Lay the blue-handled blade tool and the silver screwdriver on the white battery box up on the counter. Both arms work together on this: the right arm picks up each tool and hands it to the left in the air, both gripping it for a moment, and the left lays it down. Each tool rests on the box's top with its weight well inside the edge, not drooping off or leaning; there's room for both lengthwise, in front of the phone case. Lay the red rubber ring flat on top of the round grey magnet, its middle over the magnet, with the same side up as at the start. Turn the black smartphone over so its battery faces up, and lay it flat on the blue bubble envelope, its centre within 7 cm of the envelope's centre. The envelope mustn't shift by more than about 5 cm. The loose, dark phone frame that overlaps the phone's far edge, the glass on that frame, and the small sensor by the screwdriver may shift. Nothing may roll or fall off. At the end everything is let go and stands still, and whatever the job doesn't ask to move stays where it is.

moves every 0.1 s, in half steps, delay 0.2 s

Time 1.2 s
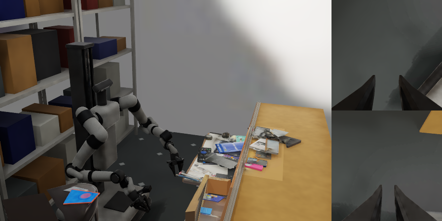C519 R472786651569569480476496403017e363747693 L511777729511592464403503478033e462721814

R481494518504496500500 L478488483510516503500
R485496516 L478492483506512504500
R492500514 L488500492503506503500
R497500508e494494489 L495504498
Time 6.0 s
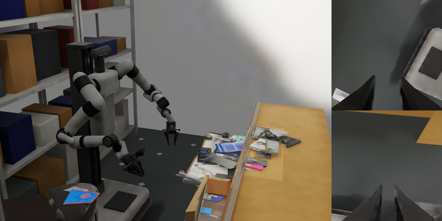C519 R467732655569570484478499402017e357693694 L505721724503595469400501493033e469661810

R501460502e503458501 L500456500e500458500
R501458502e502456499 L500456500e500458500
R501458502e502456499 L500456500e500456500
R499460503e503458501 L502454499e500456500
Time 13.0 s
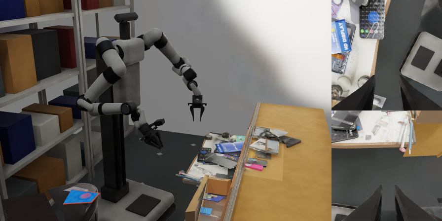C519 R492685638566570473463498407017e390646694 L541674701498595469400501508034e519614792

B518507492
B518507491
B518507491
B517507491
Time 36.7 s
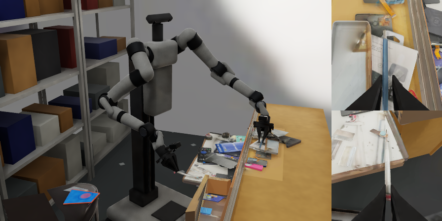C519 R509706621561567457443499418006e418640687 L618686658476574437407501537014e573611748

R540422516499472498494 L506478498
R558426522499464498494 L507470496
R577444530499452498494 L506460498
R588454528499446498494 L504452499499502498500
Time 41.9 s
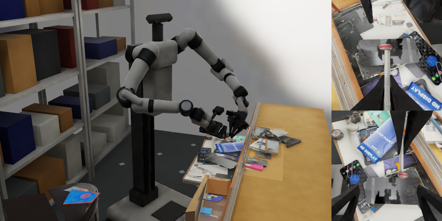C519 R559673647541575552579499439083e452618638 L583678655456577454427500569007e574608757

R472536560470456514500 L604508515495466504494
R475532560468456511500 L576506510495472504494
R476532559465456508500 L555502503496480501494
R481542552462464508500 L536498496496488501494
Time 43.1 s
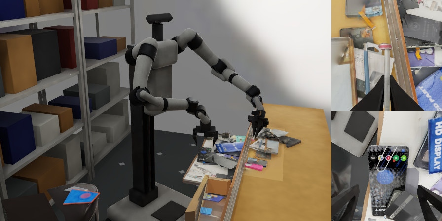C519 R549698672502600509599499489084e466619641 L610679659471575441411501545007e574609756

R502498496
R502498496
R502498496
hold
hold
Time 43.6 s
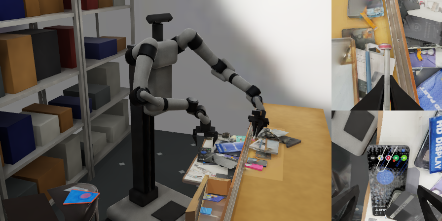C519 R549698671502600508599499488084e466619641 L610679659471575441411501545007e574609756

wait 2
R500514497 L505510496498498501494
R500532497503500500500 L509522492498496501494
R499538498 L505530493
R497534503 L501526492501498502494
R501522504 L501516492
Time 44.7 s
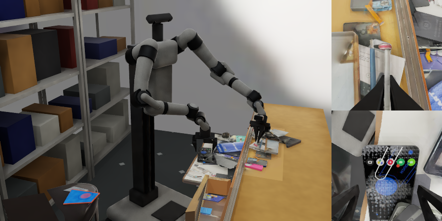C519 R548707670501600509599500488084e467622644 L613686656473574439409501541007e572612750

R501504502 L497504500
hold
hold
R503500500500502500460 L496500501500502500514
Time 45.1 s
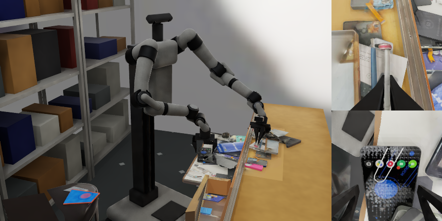C519 R548708670501600509599500488084e467623644 L614687656473574439409501541007e572613749

R503500500500502500460 L496500501500502500507
R501500502500500500460 L497500503501502502505
R500500500500500500460
R500500500500500500460
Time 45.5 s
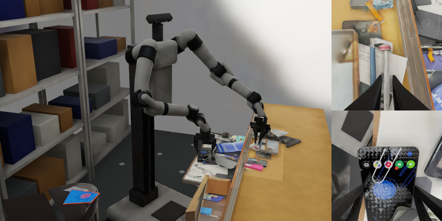C519 R548708671501600509599500488071e467623644 L613687656472574439409501542015e572613749

hold
R499496498 L502496499
R500494500 L502496499
R500490500500500503490 L500496500
R500486500 L500494500
R498482501501500507490 L500492500
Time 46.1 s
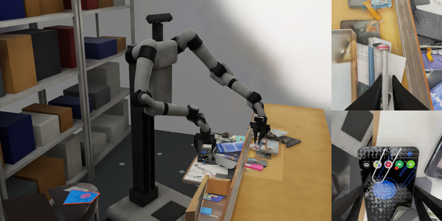C519 R548708670501600509599500488071e467623644 L613687656472574439409500542015e572613749

R500478503502500509490 L500490500
R501478504503500513490 L502486499
R498480504503498516490 L503484500
R496480501502498522490 L503480500
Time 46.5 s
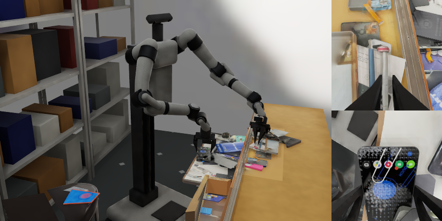C519 R547706671494599510599508487071e469622644 L613686656472574439409501542015e572613749

R492480499503500529490 L503478500
R480476504505500527490 L504474502
R470474507504500523490e527460485 L504470502
R451476507503500516490e506450476 L495466504498500501500
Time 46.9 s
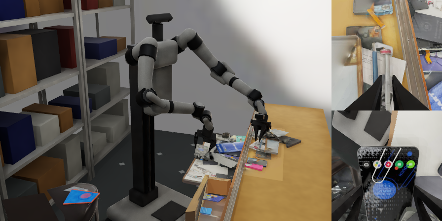C519 R544703671475596513596526488071e474619643 L614682656472574439409501542015e573611751

R440480500501500510490 L486464509494502502500
R458462496506506498490 L475478521491502505540
R477446498515512490490 L468490530487500506540
R497422497525520479490e438446466 L448506541485502510540
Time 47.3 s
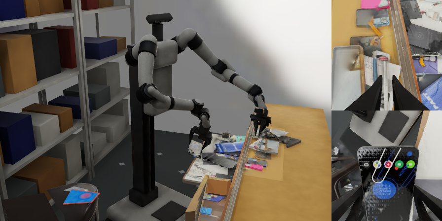C519 R534699673469593517593534488071e471612639 L611673656470570435410502544029e574610757

R505408493531524472490e423442468 L436508545482504513540
R509418489535524473490 L433504548477504514531
R515438490539524478490 L430502551477504514514
R514462498544524481490 L427504553477504514500
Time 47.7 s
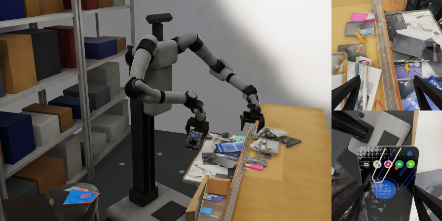C519 R537681673491591541596519478071e459606634 L600672663462557427412502547087e572611769

R521468503546522480490 L427500550476504515500
R528470500543522477490 L426502549477504516500
R529470497543522477490 L426502549479504518500
R527470498545520476490 L429500546480502517500
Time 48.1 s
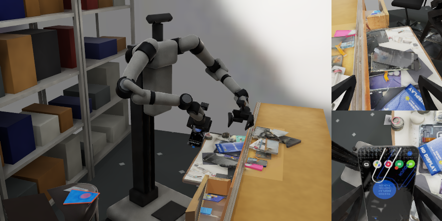C519 R543673672514573567594512467071e450607634 L585671672454539420414503551089e567613781

R530470496544520474490 L429500543480504517500e469516541
R531468497544518471490 L438498531483502514500e472518532
R533466499542518470490 L443498522485502513500
R534462503541516471490 L451492497489502509500
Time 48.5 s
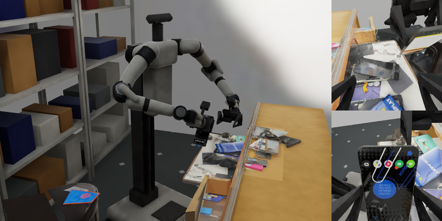C519 R549668670536545582590507457071e446614638 L571671680448521417415501553089e563616788

R535462502540516469490 L454490479494502508500
R528468500531512474490 L459488464
R520474502525508479490 L463492455
R515478503516504484490 L472494461
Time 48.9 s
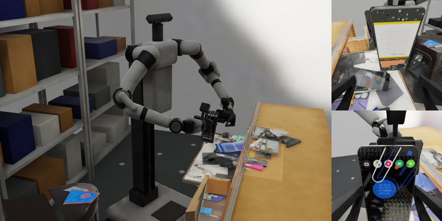C519 R555662669552515584585502448071e446623643 L563669677446514417416501555089e560619789

R513480500511504488490 L477492467
R507482502506500492490 L486490470
R503488500 L485490473
R503490500 L488492479
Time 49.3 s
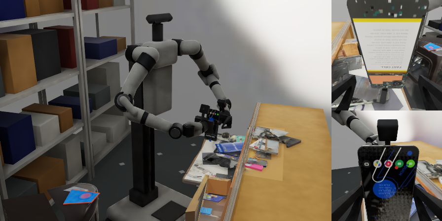C519 R557660669555504584584501445071e447627646 L558669671446514417416500555089e559622787

R503490500 L489494483
R501490502 L493496488
R500490500 L495496494
R500492500 L497498497
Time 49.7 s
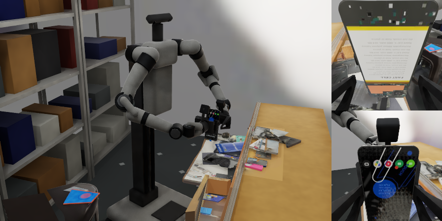C519 R557660669554504584584501446071e447628646 L557668668446514417416500555089e559623785

R500494500 L497498497
R500496500 L497498497
L497498497
L497498497
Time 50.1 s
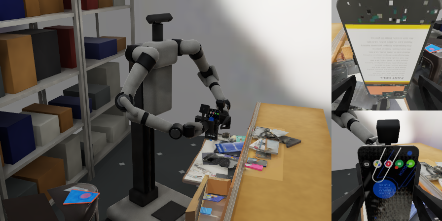C519 R557660669554503584584500446071e447628646 L557668668446514417416500555089e559623785

hold
hold
hold
L500498500500500500460
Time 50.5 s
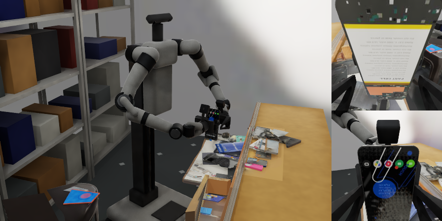C519 R557660669554503584584500446071e447628646 L556668668446514417416500554089e559623785

L500498500500500500460
L500498500500500500460
L500498500500500500460
L500498500500500500460
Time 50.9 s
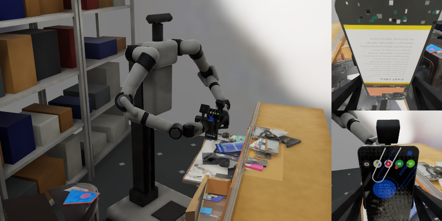C519 R557660669554503584584500446071e447628646 L556668668446514417416500554071e559623785

L500498500500500500460
hold
hold
R500498500500500500520
R500498500500500500520
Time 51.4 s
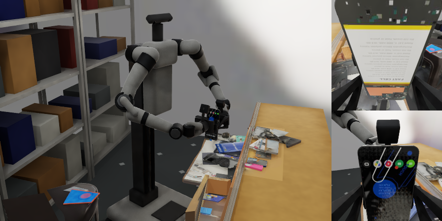C519 R557659669554503584584500446071e447628646 L556668668446514417416500554071e559623785

R500500500500500500518
hold
R499504498
hold
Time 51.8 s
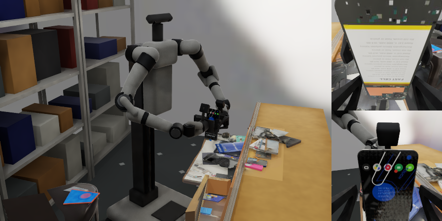C519 R557659669554503584584499446089e447627646 L556668668446514417416500555071e559623785

hold
R486500480
R474496459
R456498422492508506500 L504502517508500494490
R441504401485512513500 L508506535518500487490
R437508394474520519500 L515516542529508478490
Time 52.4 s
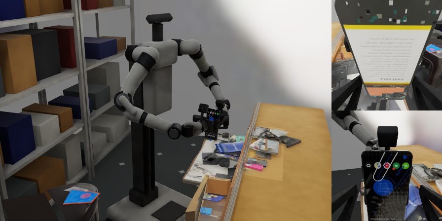C519 R553658661555504583583500445089e444623644 L556668668446515417416500554071e560621786

R441510398470524523500 L516524541535516473490
R452510420475520521500 L517522530538522471490
R462514438484516518500 L512522521538528471490
R476508462492510512500 L513522515534530469490
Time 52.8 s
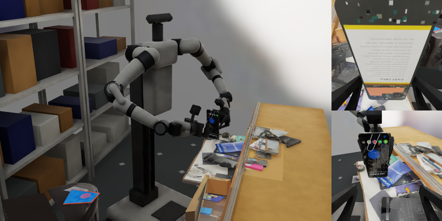C519 R542659640565527571575498433089e435611638 L559673676445544429421500561071e565612788

R484504474494508508500 L509520511533530467490
R493500485495504504500 L508520509533528467490
R497500497 L509518508530528467490
L511518509527530464490
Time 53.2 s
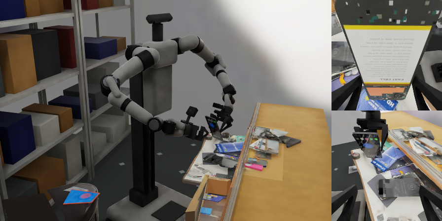C519 R538660635566534566571499430089e433604637 L562680680448572455435500576071e569606783

L512520511526530463490
L512520511525528461490
L513522510524528460490
L513522510521528459490
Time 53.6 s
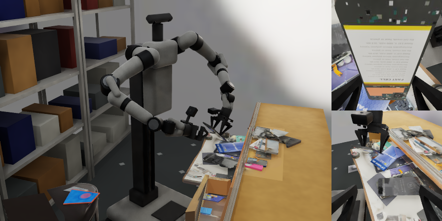C519 R538660634566534566571498430089e432604636 L565685683464591481452500587071e572604776

L515520508521528459490
L520522512519526458490
L519522510515526456490
L529528504512524461490
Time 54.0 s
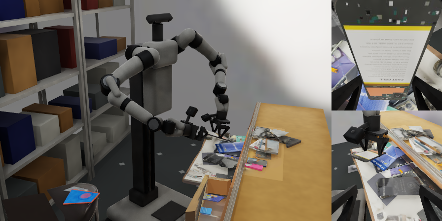C519 R538660635566534566571499430089e432604636 L567690686492600499471499596071e573603769

L540532498510522465490
L554536489510518471490
L551540483508518475490
L542536485506512485490
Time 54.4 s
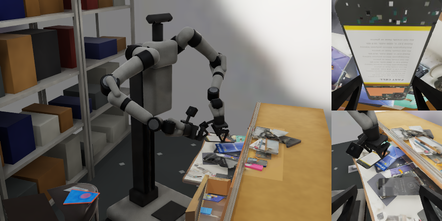C519 R538660635566534566571499430089e432604636 L574697685518598505486498599071e573604762

L529528488504506492490
L521520491
L518514490
L512514495
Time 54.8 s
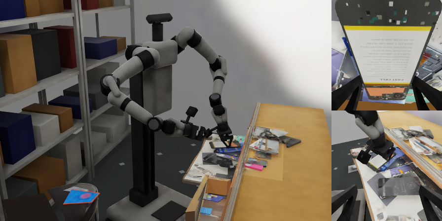C519 R538660635566534566571499430089e432604636 L582702683526596506491496600071e572606757

L510512497
L507508496
L507506496
L506504498500500500521
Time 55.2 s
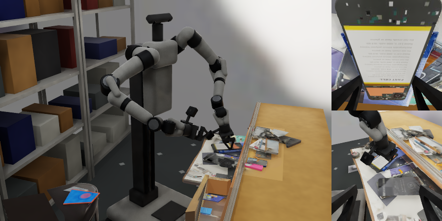C519 R538660635566534566571499430089e432604636 L583704682526596506491496600071e572607756

L504502499500500500521
L502500499500500500518
hold
hold
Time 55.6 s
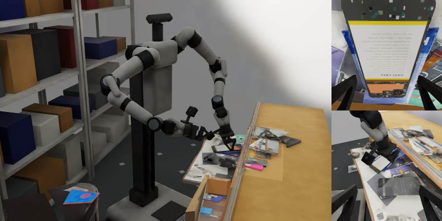C519 R538660635566534566571499430089e432604636 L584705682526596506491496600089e572608756

hold
hold
L500500503
L498496501
L498490501
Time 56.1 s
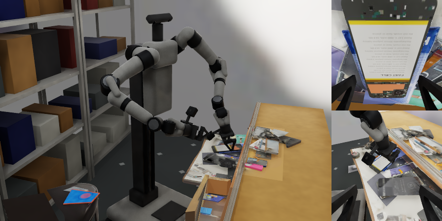C519 R538660635566534566571499430089e432604636 L584705682526596506491496600089e572608756

L500486503
L497478503
L499474508
L496458508
L489448512
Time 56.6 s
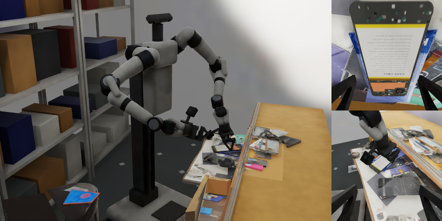C519 R538660635566534566571499430089e432604636 L583702681526597504492497600089e572606757

L482440515
L481438518
L486452517
L490466516
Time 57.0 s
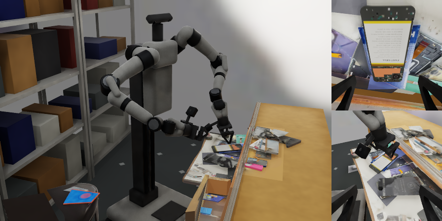C519 R538660635566534566571499430089e432604636 L579691682526597504493498600089e574601760

L494484515
L496494511
L501498510
L501498510
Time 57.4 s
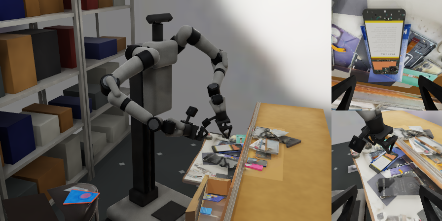C519 R538660635566534566571499430089e432604636 L578687683526596504493498600089e575598761

L501498510
L501498510
L498498507
L497498503
hold
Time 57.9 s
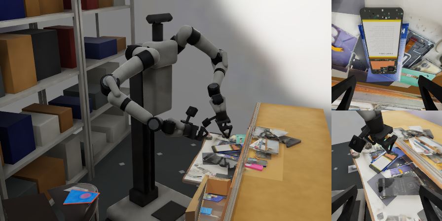C519 R538660635566534566571499430089e432604636 L578687684526596505492497600089e575597761

hold
hold
hold
hold
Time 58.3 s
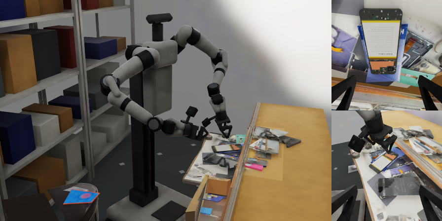C519 R538660635566534566571499430089e432604636 L578687684526596506492496600089e575597761

hold
hold
hold
hold
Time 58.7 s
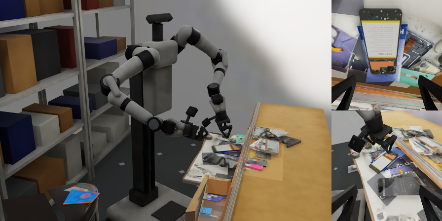C519 R538660635566534566571499430089e432604636 L578687684526596506492496600089e575597761

hold
hold
hold
hold
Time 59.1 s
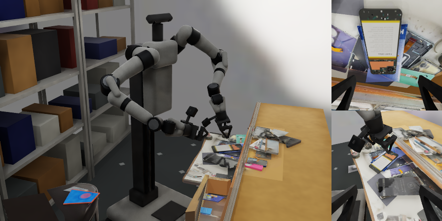C519 R538660635566534566571499430089e432604636 L577687684526596506492496600089e575597761

done
